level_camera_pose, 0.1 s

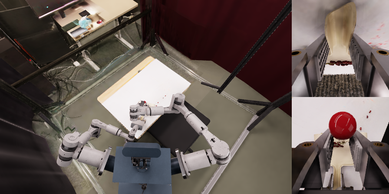R -25 1139 534, 19 73 66, 96 0 -28, 21. L -54 1347 483, 18 76 62, -96 0 27, 25. Camera 1373, -1 89 46, 100 1 0
R494785384519573566596500472021 L486837371518576562404500527025

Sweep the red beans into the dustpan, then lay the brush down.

R493783382518572567596501473000 L486837371518576562404500527000
